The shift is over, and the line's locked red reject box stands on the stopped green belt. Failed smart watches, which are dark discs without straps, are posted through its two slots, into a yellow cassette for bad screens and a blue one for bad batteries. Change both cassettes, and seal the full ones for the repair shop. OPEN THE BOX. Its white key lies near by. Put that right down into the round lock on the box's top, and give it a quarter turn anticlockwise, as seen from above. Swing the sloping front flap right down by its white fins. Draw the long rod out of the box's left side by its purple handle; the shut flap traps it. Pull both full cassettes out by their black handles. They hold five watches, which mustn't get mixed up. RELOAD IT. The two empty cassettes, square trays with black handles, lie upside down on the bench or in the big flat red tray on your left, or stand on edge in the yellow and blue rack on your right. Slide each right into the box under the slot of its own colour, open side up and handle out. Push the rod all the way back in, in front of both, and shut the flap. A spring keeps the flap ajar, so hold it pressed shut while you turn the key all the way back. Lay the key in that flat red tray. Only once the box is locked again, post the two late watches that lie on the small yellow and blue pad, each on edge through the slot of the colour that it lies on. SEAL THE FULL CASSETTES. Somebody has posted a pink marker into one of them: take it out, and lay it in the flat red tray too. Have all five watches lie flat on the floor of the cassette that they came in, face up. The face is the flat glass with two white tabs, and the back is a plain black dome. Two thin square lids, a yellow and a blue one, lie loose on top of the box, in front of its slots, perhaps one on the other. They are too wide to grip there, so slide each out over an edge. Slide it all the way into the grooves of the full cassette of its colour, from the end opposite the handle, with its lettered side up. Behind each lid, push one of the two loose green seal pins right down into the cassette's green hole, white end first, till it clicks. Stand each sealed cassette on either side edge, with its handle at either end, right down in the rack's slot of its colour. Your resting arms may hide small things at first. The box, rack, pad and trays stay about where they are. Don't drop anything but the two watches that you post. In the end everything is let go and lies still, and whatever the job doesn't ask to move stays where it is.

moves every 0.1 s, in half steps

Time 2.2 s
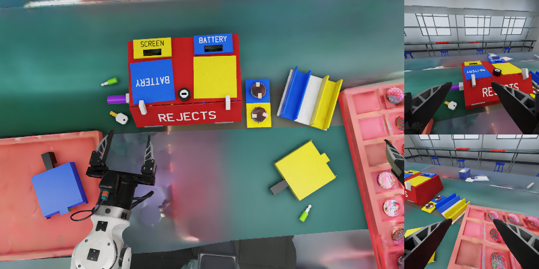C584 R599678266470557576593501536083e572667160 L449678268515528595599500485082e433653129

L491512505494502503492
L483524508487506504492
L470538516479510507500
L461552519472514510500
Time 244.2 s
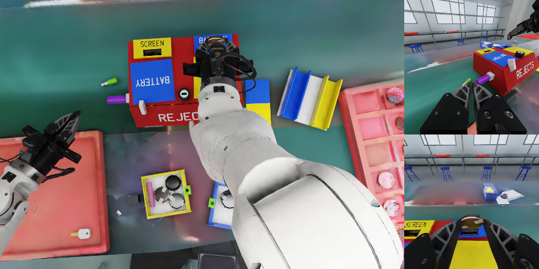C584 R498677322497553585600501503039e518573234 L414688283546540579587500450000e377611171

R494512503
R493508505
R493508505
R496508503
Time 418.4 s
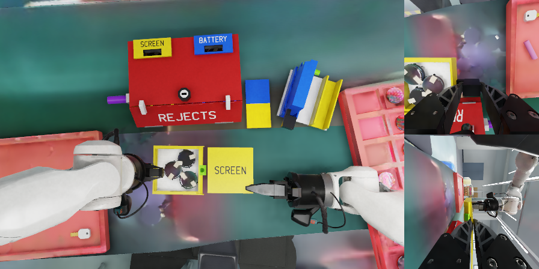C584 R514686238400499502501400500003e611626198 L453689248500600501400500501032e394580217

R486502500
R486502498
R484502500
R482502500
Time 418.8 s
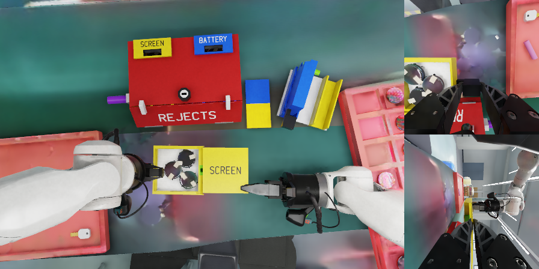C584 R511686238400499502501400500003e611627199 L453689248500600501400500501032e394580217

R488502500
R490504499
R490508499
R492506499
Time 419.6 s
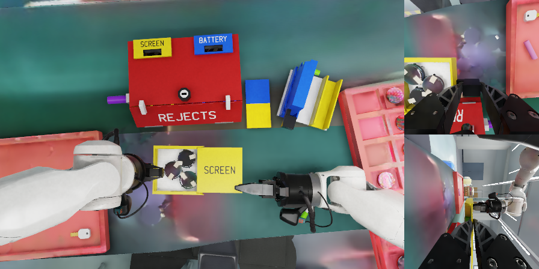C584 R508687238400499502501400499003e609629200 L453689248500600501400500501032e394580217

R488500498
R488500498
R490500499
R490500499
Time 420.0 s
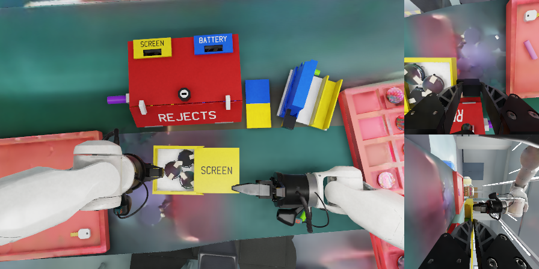C584 R506687238400499502501400500003e609629200 L453689248500600501400500501032e394580217

R488500500
R488498500
R490498499
R494500499
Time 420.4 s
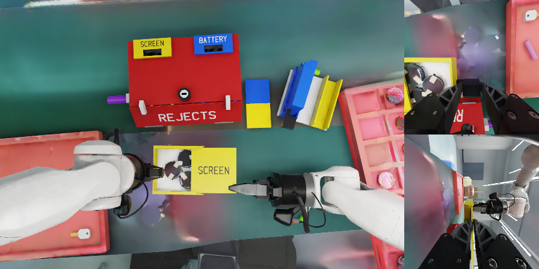C584 R504687238400499502501400500003e609630201 L453689248500600501400500501032e394580217

hold
hold
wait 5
R488500500
R478500501500500498498
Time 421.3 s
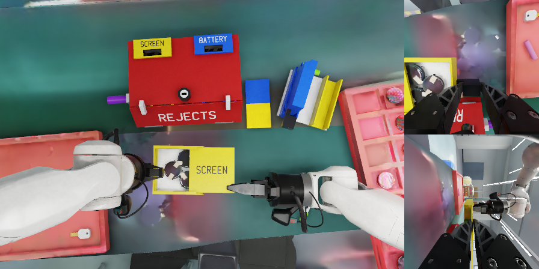C584 R503687238400500502500400500003e608630201 L453689248500600501400500501032e394580217

R474498499
R484498498
R486498498
R484500500
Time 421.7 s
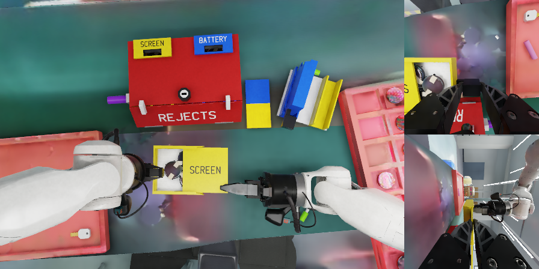C584 R499687238400500502500400500003e607631202 L453689248500600501400500501032e394580217

R480498499
R482498500
R486498498
R488500498
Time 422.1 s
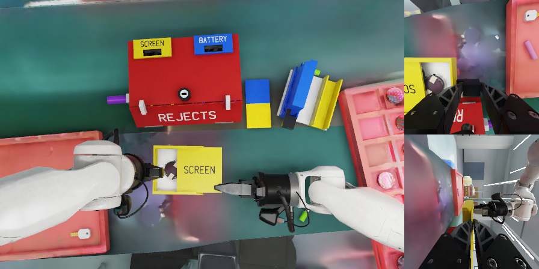C584 R496687238400500502500400499003e606632203 L453689248500600501400500501032e394580217

R488500498
R488500498
R488498498
R488498498
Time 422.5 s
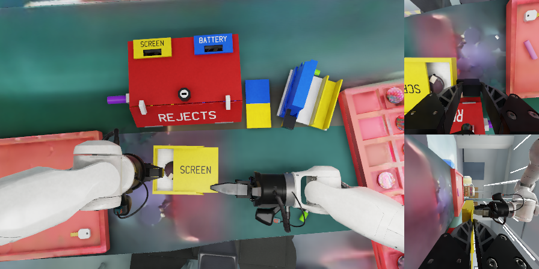C584 R493687238400500502500400500003e606633204 L453689248500600501400500501032e394580217

R490498499
R490500499
R490500499
R490500499
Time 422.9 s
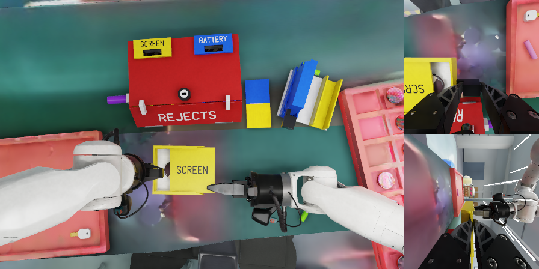C584 R492687238400500502500400500003e605634204 L453689248500600501400500501032e394580217

R490500499
R490498499
R490498499
R490498499
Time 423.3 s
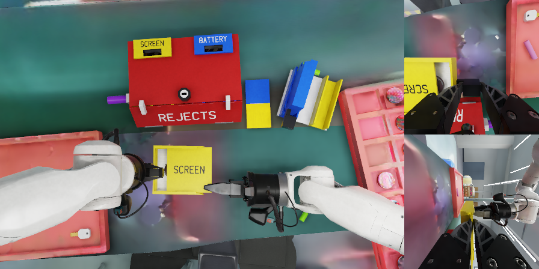C584 R490687239400500502500400500003e604634205 L453689248500600501400500501032e394580217

R492500499
R496500499
hold
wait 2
R500498500500500498514
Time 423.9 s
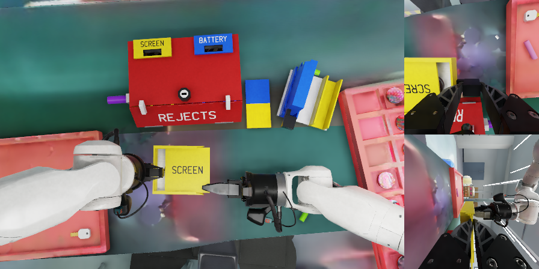C584 R489686238400500502500400500004e604635205 L453689248500600501400500501032e394580217

R500498500500500498509
R500500500502500500505
R502504500
R500504500
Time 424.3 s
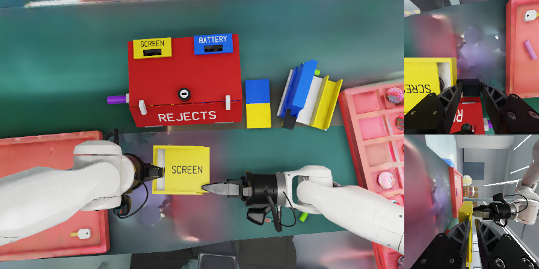C584 R489686239400500502500400499010e604634205 L452690248500600501400500501032e394580217

hold
R512502498
R525502497
R527500498
R522498499
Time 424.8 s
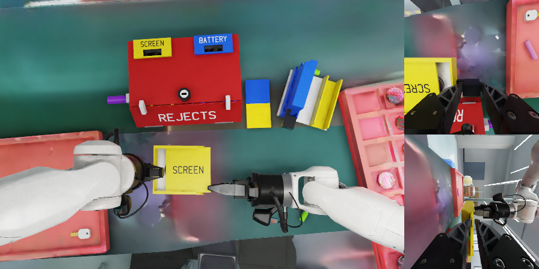C584 R493687238400501502499400499010e605633204 L453689248500600501400500501032e394580217

R522498501
R514498502
R505500509500500500522
R500502514500500500522
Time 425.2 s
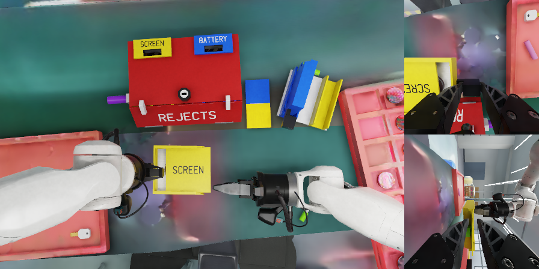C584 R495688239400501502499400499025e606633203 L453689248500600501400500501032e394580217

R500502518500500502513
R498500516
R498500516
R498500514
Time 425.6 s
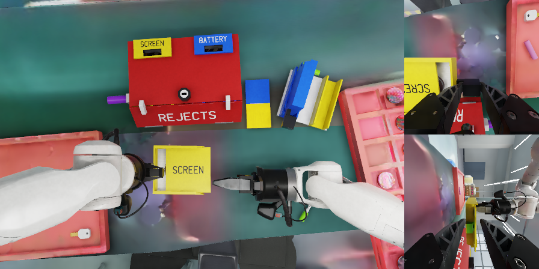C584 R495689242400501502499400500032e605634205 L453689248500600501400500501032e394580217

R500498514
R500498512
R498498512
R498498512
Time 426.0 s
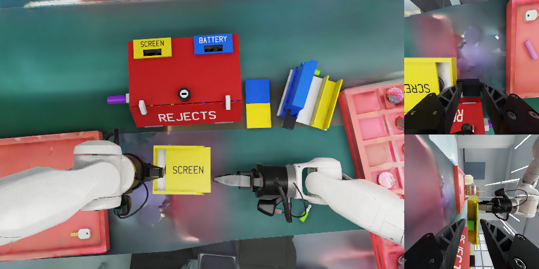C584 R495690243400501502499400500032e604634206 L453689248500600501400500501032e394580217

R498498512
R498498512
R498498512
R498498512
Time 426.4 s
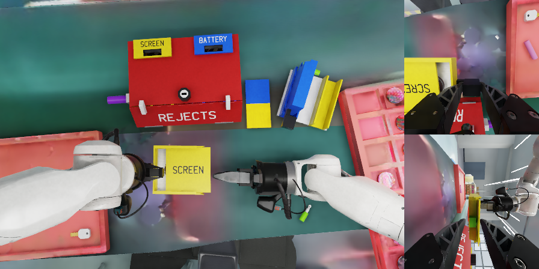C584 R495691245400501502499400500032e603635207 L453689248500600501400500501032e394580217

R498498512
R498496512
R500496512
R499496510
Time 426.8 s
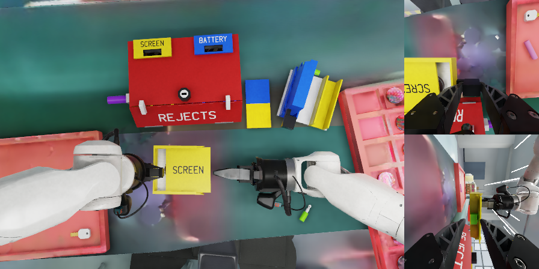C584 R495691247400501502499400500032e602636208 L453689248500600501400500501032e394580217

R499496506
R497494504
R498494502
R498494502
R500494502
R500494502
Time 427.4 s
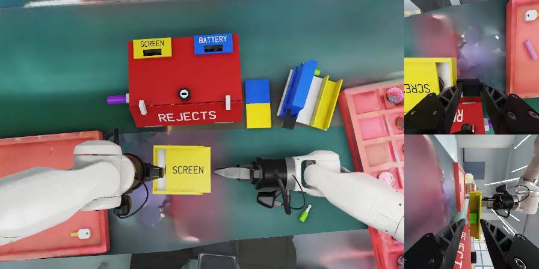C584 R495691248400501502499400500032e602636208 L453689248500600501400500501032e394580217

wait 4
R496502499
R494504501
R484504500
R476502501
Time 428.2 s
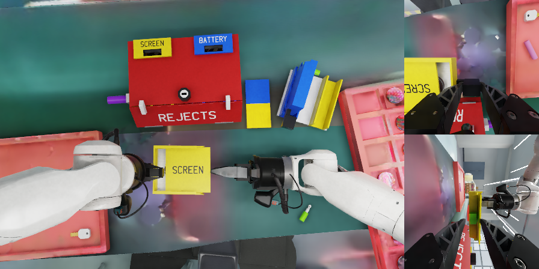C584 R493691248400500502500400499032e601636209 L453689248500600501400500501032e394580217

R478502499
R480502497
R480502499
R482502498
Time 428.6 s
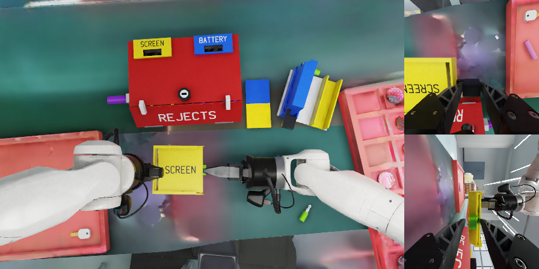C584 R489691248400500502500400499032e599638210 L452689248500600501400500501032e394580217

R486502498
R484502498
R488502498
R496502497
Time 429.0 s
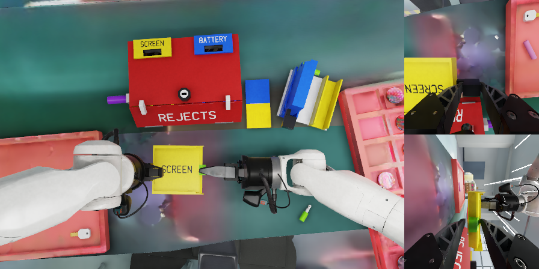C584 R487691248400500502500400499032e598638210 L452689248500600501400500501032e394580217

R496502497
R502502498
R508502497
R512502498
R512502498
R512502498
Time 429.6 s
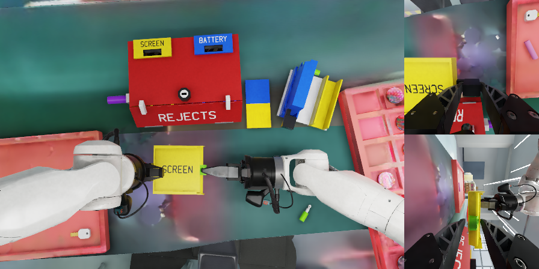C584 R489690248400500502500400499032e599638210 L453689248500600501400500501032e394580217

R510502497
R510504497
R510504497
R512504498
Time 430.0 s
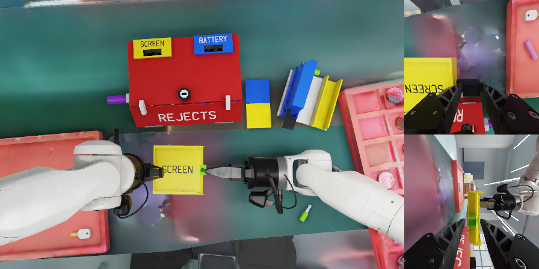C584 R491690248400500502500400499032e600637209 L453689248500600501400500501032e394580217

R512504500
R512502500
R512502500
R512504498
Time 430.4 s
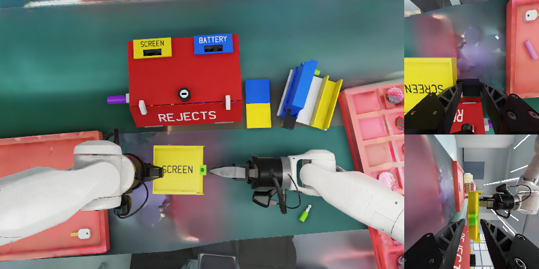C584 R493690248400500502500400499032e601636209 L453689248500600501400500501032e394580217

R510504497
R506504499
R504504499
R502504498
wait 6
R502500500502498498500e502496502
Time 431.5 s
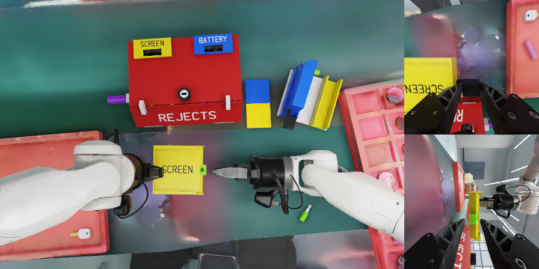C584 R494691248400500502500400499032e601636209 L453689248500600501400500501032e394580217

R509498505504496497500e503490506
R519494511507494493500e507480511
R528494516510492489500e508468517
R538490519512488487500e509460521
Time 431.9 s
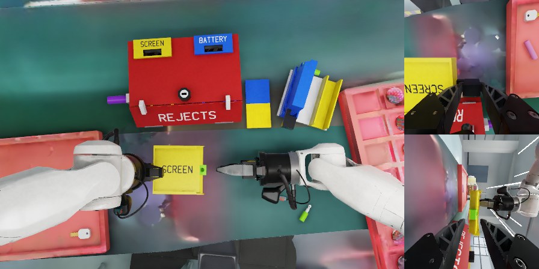C584 R498690249400506497494400494032e603631211 L453689248500600501400500501032e394580217

R547488525514486484500e511452522
R560486534517488480500e513442520
R571482540517488478500e514434518
R583476543517488476500e514428514
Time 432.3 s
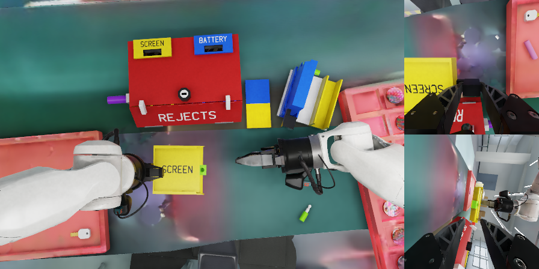C584 R511687255403520489482403483032e605620214 L453689248500600501400500501032e394580217

R592470549518490474500e515424506
R600464552518494472500e516424498
R606456551518498472500e517424490
R608448549516500474500e516426484
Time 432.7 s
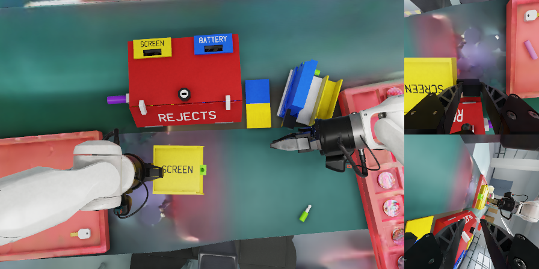C584 R532680264409540488465411471032e608605213 L453689248500600501400500501032e394580217

R611444545513502476500e515430478
R609440541513506476500e514436472
R608438535511508477500e515442466
R601434530511510481500e513450463
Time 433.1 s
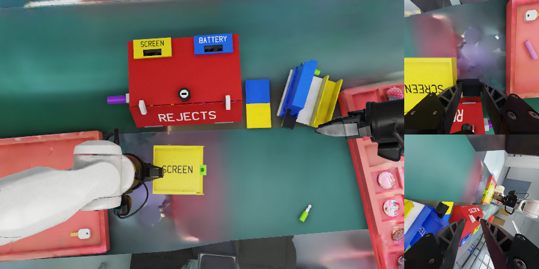C584 R554669271416555495450420466032e611592207 L453689248500600501400500501032e394580217

R594438525508510483500e511458461
R586442518508510487500e511466461
R575446512507512491500e509472463
R566452507505512491500e509478463
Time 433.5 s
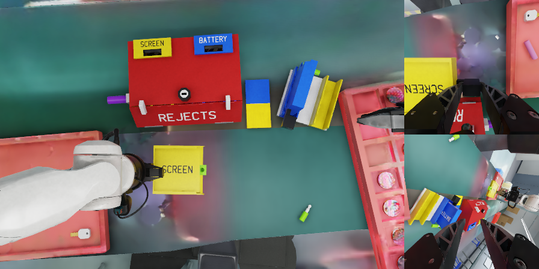C584 R570658274422562503441426467032e613586200 L453689248500600501400500501032e394580217

R554458503505510493500e508484469
R542466504504508497500e505488475
R530478502502506498500e504494482
R518486500e501496490
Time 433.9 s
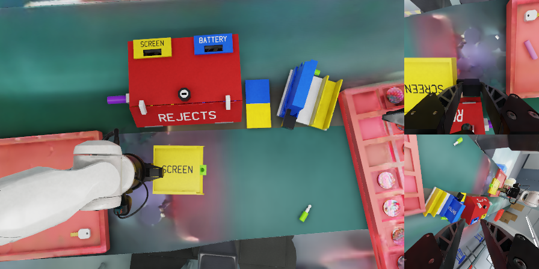C584 R578652274423564508437429469032e614584196 L453689248500600501400500501032e394580217

R506494499e501498494
hold
hold
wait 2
R516516504502498484500e495488505
